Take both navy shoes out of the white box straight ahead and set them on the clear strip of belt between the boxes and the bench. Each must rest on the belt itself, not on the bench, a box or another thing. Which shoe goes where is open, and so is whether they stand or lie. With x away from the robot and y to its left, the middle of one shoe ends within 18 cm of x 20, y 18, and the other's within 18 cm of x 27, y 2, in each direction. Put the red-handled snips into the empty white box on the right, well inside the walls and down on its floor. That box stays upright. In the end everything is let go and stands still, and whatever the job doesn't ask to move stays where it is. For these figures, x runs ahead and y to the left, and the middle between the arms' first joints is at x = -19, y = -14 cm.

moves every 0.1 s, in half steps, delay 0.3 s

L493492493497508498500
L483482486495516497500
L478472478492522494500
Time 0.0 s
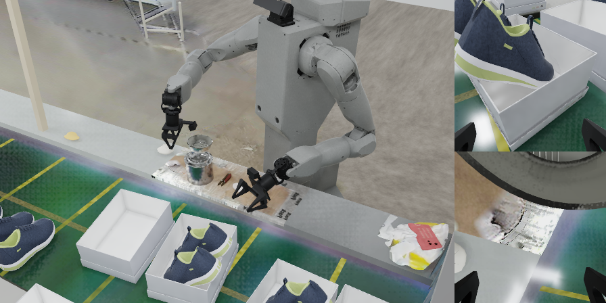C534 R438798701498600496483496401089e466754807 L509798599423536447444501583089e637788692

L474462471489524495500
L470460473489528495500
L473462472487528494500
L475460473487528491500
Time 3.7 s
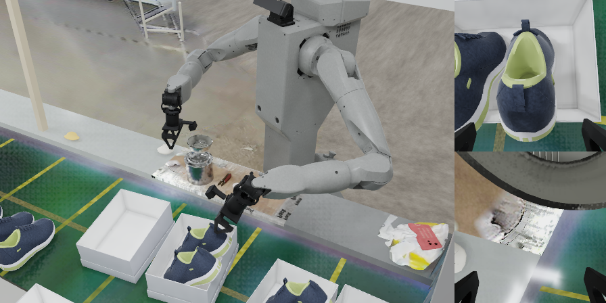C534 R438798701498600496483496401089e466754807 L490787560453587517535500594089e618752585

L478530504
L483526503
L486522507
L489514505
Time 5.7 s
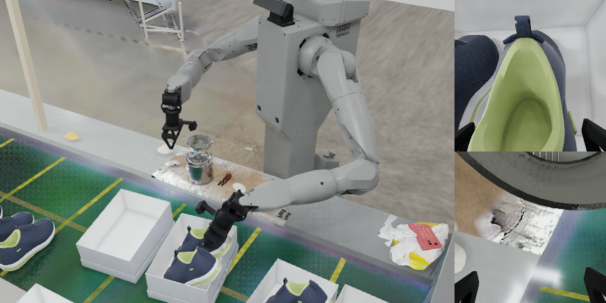C534 R438798701498600496483496401089e466754807 L482804562453586518536500593089e610760589

L500500500500500500460
L500500500500500500460
L500500500500500500460
L502500501500500500460
L502500501500500500460
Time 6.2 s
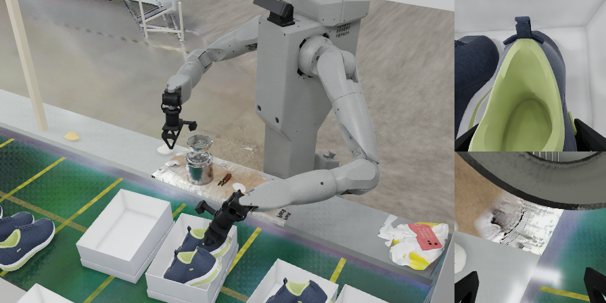C534 R438798701498600496483496401089e466754807 L482804562453586518535500594069e610760589

L502502501501500498460
L509478501502500501490
L516456501
L526432501503500509490
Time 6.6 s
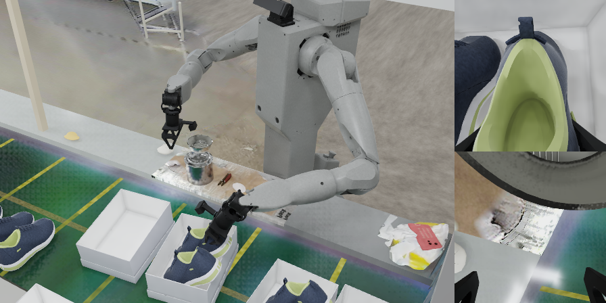C534 R438798701498600496483496401089e466754807 L482804562452586517535501594064e610760589

L529418496502498516490
L531430501501498520490
L529454510504500519490
L527470521507500522490
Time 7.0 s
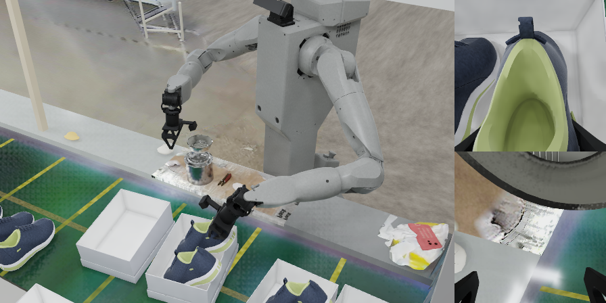C534 R438798701498600496483496401089e466754807 L485796563449584520535499594064e615758588

L525478524507500522490
L524478526506500523490
L521476526507500526490e550510529
L520474535508500527490e550514536
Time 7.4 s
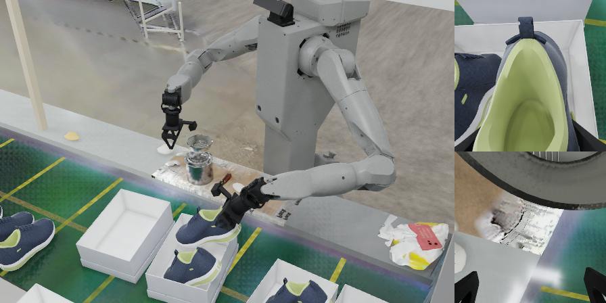C534 R438798701498600496483496401089e466754807 L490784563437575521533502594064e625757591

L523476542508500524490
L520484557508500524490
L517490576509500526490
L512498565508502517490
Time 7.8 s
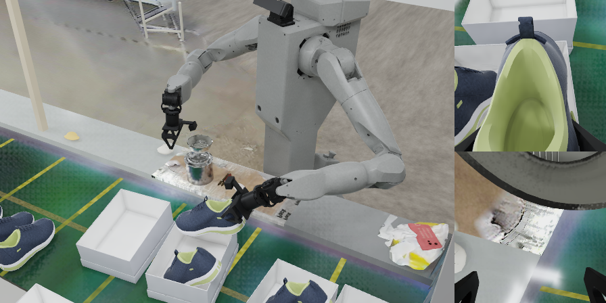C534 R438798701498600496483496401089e466754807 L495779568425562523532503595064e635760597

L505502564505502511490
L501500563502500511490
L502494573503500514490
L502500552503500509490
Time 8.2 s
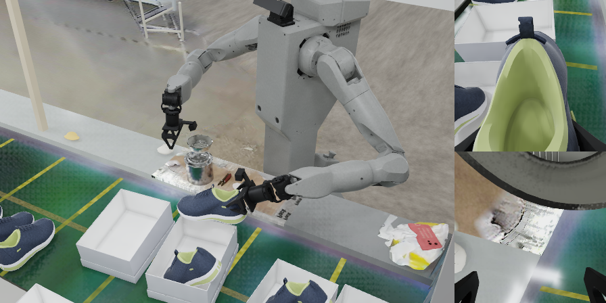C534 R438798701498600496483496401089e466754807 L498778580418550526532502595064e642766608

L502504552503500507490
L500502558501500510490
L500498575501502513490
L502498559503502509490
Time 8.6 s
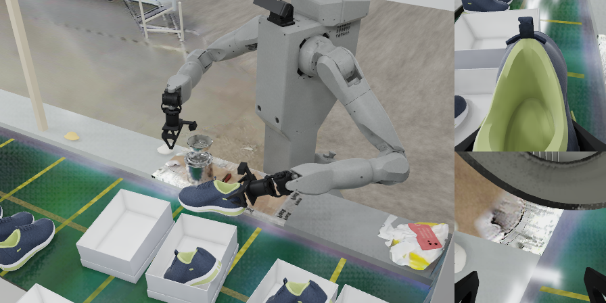C534 R438798701498600496483496401089e466754807 L499780591415545527531502595064e646770616

L500510553503500507490
L502516554502500508490
L502516569502500511490
L500510553503502509490
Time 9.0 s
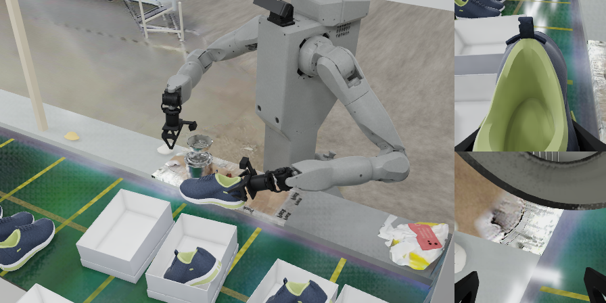C534 R438798701498600496483496401089e466754807 L499781602413541529532502595064e648773622

L501524542503500507490
L499538533500500507490
L501546539502500508490
L501558534504502505490
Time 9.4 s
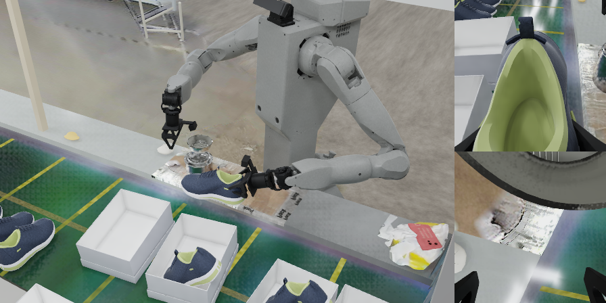C534 R438798701498600496483496401089e466754807 L500786614412537530533502595064e651775631

L500564522
L499568509
L497560501501500503490
L496560502
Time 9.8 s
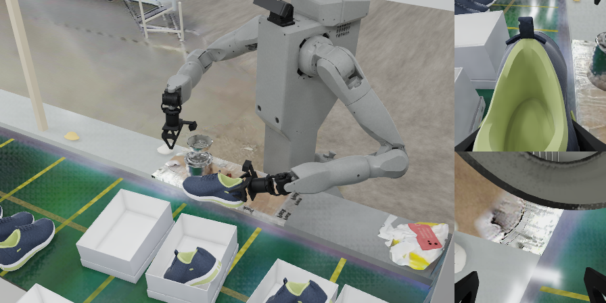C534 R438798701498600496483496401089e466754807 L500798622412534531534501594064e653777636

L494556498
L493550496501502506490
L492540497
L493534496
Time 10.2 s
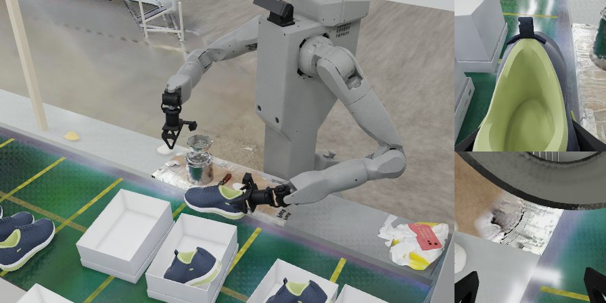C534 R438798701498600496483496401089e466754807 L501813623412535532534500594064e651779639

L492524497
L494516498
L493504500
L493500500
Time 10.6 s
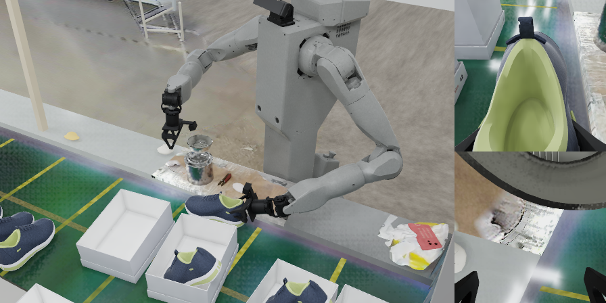C534 R438798701498600496483496401089e466754807 L501824622412534533535500594064e649781641

L493500500501502503490
L494504498
L494504498
L492504497
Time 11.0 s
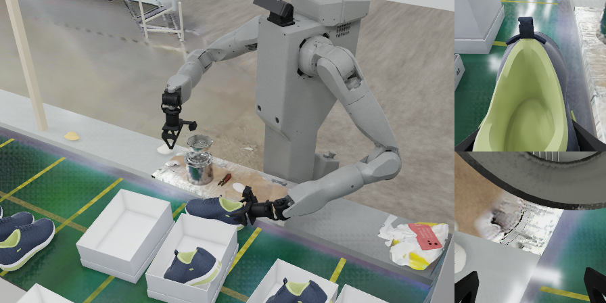C534 R438798701498600496483496401089e466754807 L501827622412534533535500594064e648781641

L494508498
L494504498
L496502499
hold
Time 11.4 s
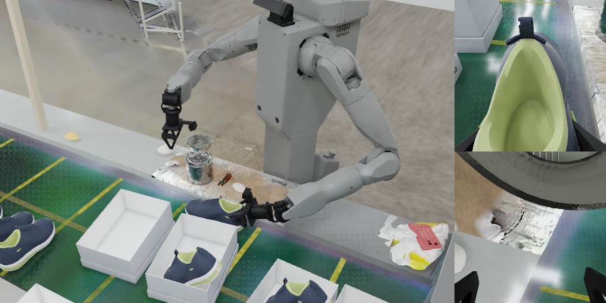C534 R438798701498600496483496401089e466754807 L501828622412533534536500593064e647782641

hold
hold
L498502499500498500527
L500502500500498500527
L500500500500500500523
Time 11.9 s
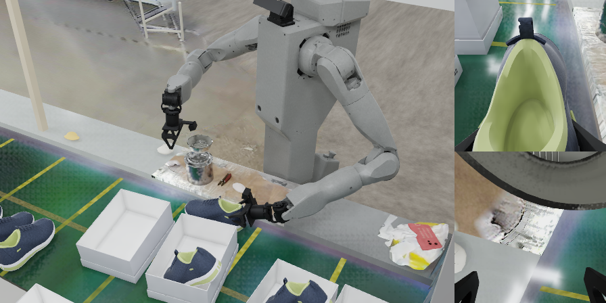C534 R438798701498600496483496401089e466754807 L500828622412532534536500593064e647782641

L502500501500502500505
hold
hold
hold
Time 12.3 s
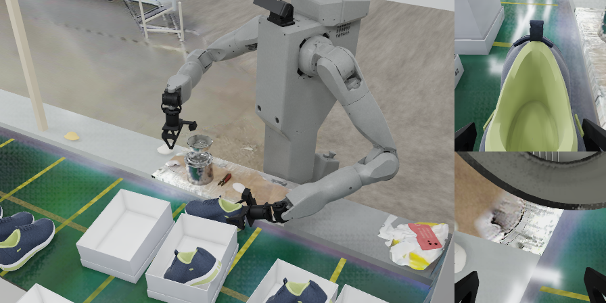C534 R438798701498600496483496401089e466754807 L500829622411532533535500594089e646782641

L504482498
L507464497
L512438496
L519426493
L519424496
L518428498
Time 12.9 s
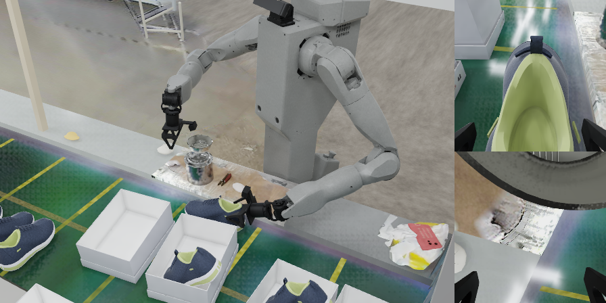C534 R438798701498600496483496401089e466754807 L500824622411532534536500593089e648781641

L516444501
L513458502
L509482501
L504498501
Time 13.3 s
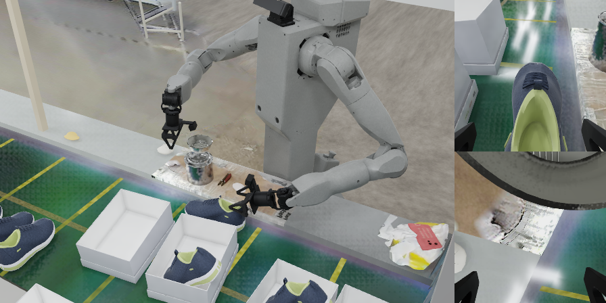C534 R438798701498600496483496401089e466754807 L503808620411532533535501593089e653777638

hold
hold
L496490485499502497500
L489478469498504496500
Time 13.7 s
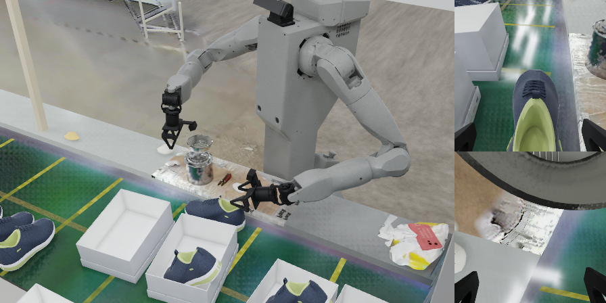C534 R438798701498600496483496401089e466754807 L504804620411531534536501593089e655776637

L476456438493506493500
L466438415490508493500
L464436403488508492500
L466444403488506489500
L470456408489504488500
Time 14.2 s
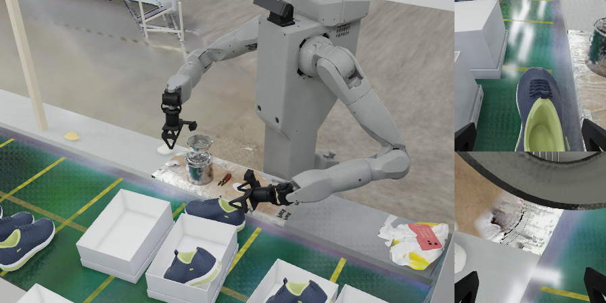C534 R438798701498600496483496401089e466754807 L502800614414536537540500592089e651775630

L471462411489504488500
L472468412490502486500
L474472413488502485500
L476472414487500487500
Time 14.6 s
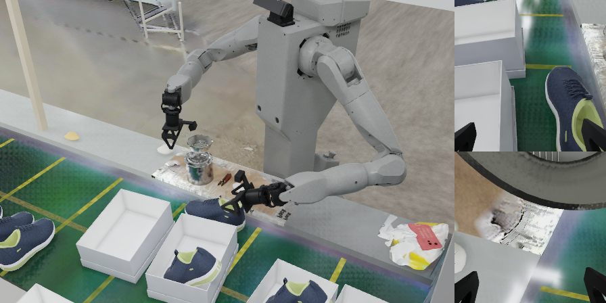C534 R438798701498600496483496401089e466754807 L496791596419545538544503590089e642770613

L476472414487500487500
L479470416487498487500
L478468418487498487500
L478464421487498487500
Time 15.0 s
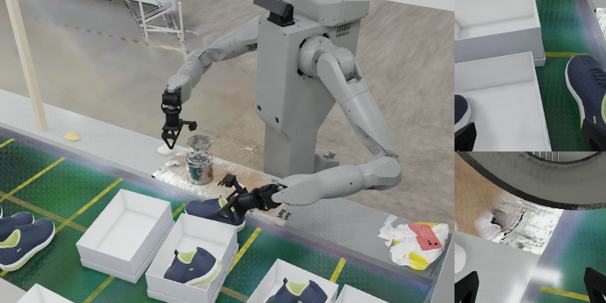C534 R438798701498600496483496401089e466754807 L491787581426556537546503589089e633765601

L478462421487498487500
L480462422487496487500
L483464421489496488500
L485468422489494488500
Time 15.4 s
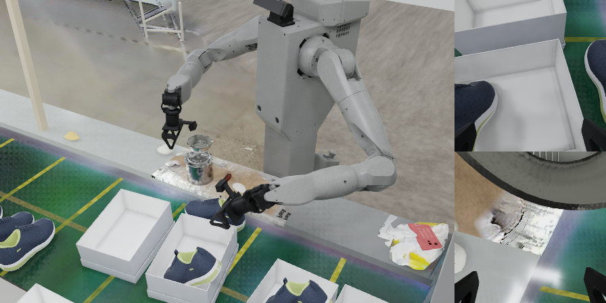C534 R438798701498600496483496401089e466754807 L488783567432566532546505588089e624758591

L485472422490492486500
L483480424493492486500
L483488424496492485500
L485500425497490483500
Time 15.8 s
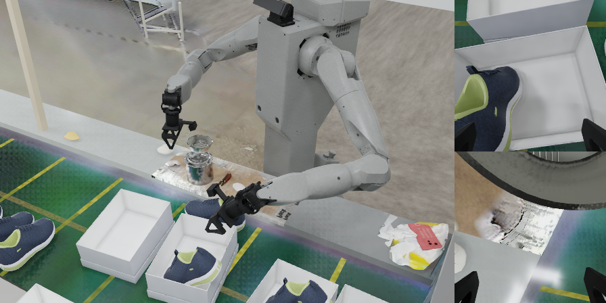C534 R438798701498600496483496401089e466754807 L485779553439575526545506589089e615752584

L484508434498490484500
L484512448501492488500
L486512457501494488500
L489504476500496493500
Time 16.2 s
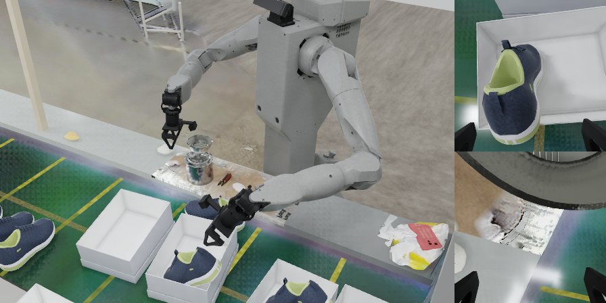C534 R438798701498600496483496401089e466754807 L483779538448583520540503592089e606747580

L493498493
L494492501
hold
hold
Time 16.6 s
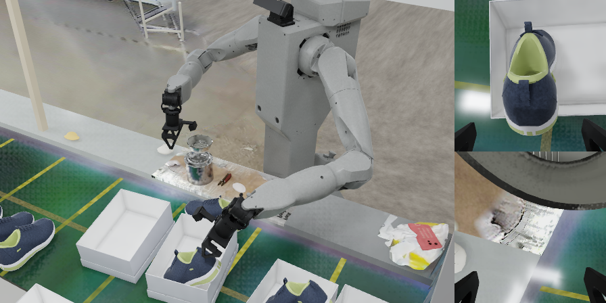C534 R438798701498600496483496401089e466754807 L482782531453587518537500593089e599745578

L489514505
L484530509
L473552515501500503500
L469566518
L477562516
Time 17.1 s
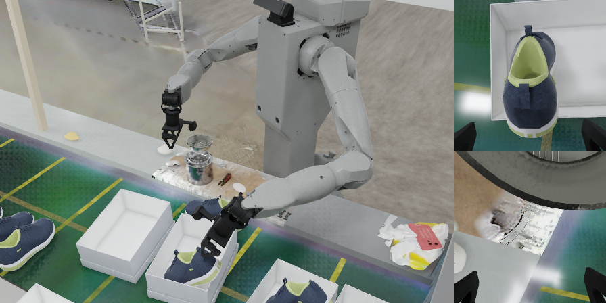C534 R438798701498600496483496401089e466754807 L481782531453586518537500593089e598746578

L480552516
L484540506
L488536504
L491528503
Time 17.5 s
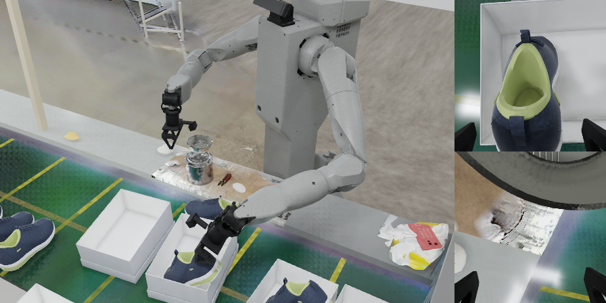C534 R438798701498600496483496401089e466754807 L476792534452586519537500593089e594750581

L491524503
L493518503
L494516501
L494514501
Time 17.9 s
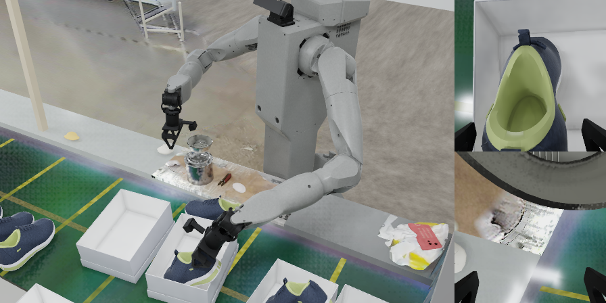C534 R438798701498600496483496401089e466754807 L473799535452585519536500593089e591753583

L496516499
L494516501
L494516501
L496512502
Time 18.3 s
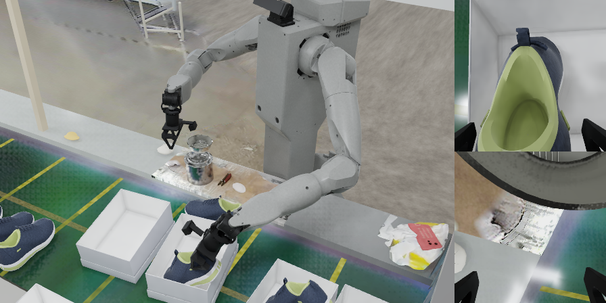C534 R438798701498600496483496401089e466754807 L472802535452585519536500593089e590754584

L497506501
hold
hold
hold
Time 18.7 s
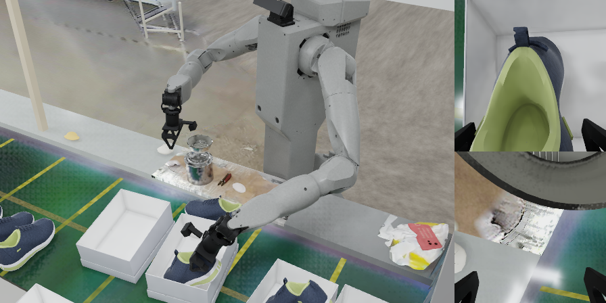C534 R438798701498600496483496401089e466754807 L472804536452585519537499593089e589754585

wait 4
L500500500500498500460
L501500498500498500460
L500500500500500500460
L502500501500500500460
L500498500500500500460
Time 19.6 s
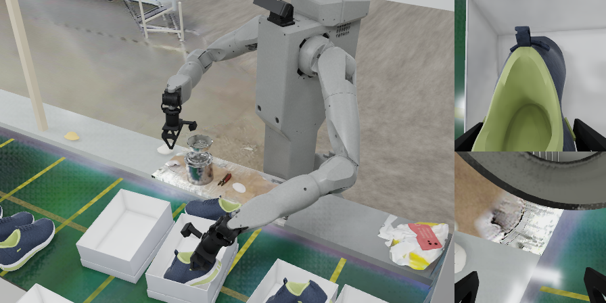C534 R438798701498600496483496401089e466754807 L471804535452586518536501593069e588755585

L500500500500498500460
L511478502
L520460506502500501490
L527440511503502507490
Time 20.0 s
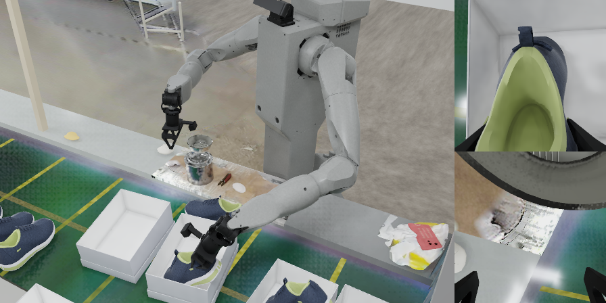C534 R438798701498600496483496401089e466754807 L471804535452586518536501593062e589755585

L532428502502498508490
L533428508501498513490
L533442522503498517490
L532460536504500519490
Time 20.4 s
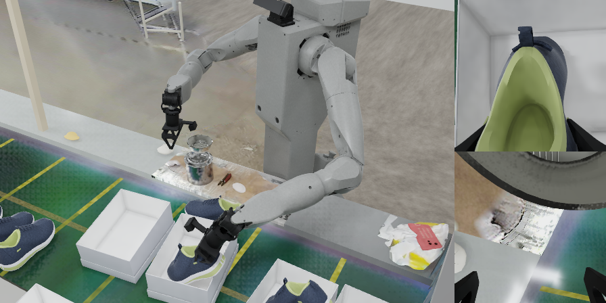C534 R438798701498600496483496401089e466754807 L475799539451585520536499593062e594754584

L534480542505500518490
L532486543505500518490
L528480541507500519490
L528474538506500521490
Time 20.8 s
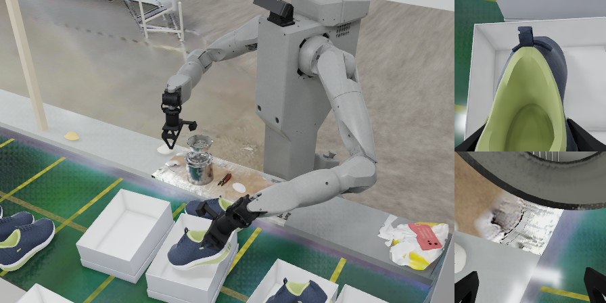C534 R438798701498600496483496401089e466754807 L480787543441578521534501594062e607754585

L526472537504500519490
L529476539504502519490
L528478541504502519490
L534480539505500518490
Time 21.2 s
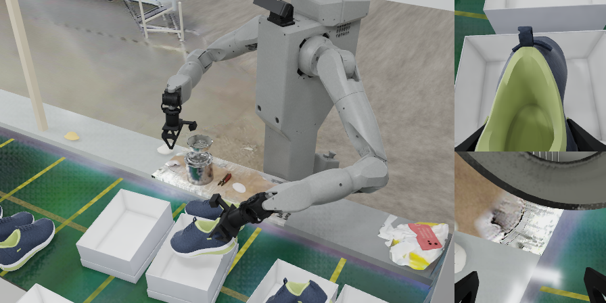C534 R438798701498600496483496401089e466754807 L486783550431569523533502594062e618758590

L537482539505500518490
L542486538506502516490
L549490535504502515490
L555496532504502512490
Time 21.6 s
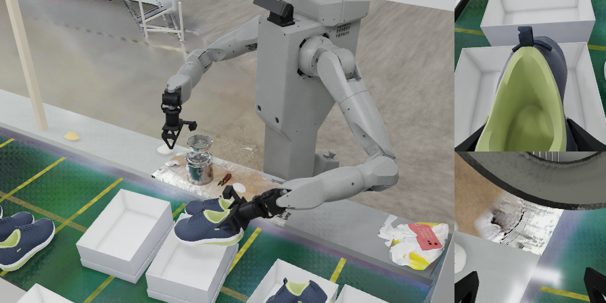C534 R438798701498600496483496401089e466754807 L493779556423559524532503595062e629761595

L560498528505504511490
L567502526503504509490
L571504523504504508490e559502544
L544504520504502505490
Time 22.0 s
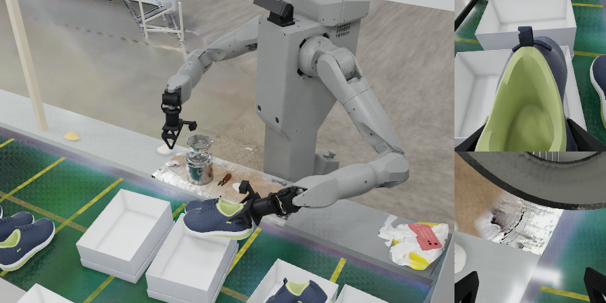C534 R438798701498600496483496401089e466754807 L503777561418552526533504594062e640762602

L544504520504502505490
L553498521502504508490
L548494515502504508490
L549506516
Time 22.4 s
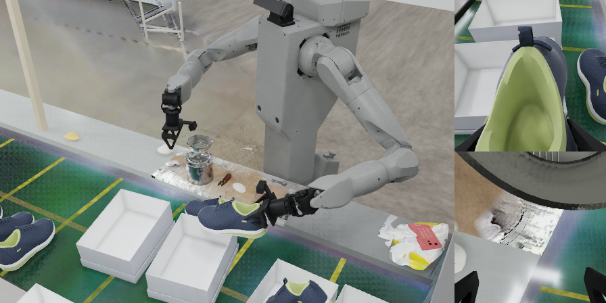C534 R438798701498600496483496401089e466754807 L515779564417549528534503594062e650762609

L558502522503504507490
L557494516502504508490
L558506517506502506490
L562504522504502508490
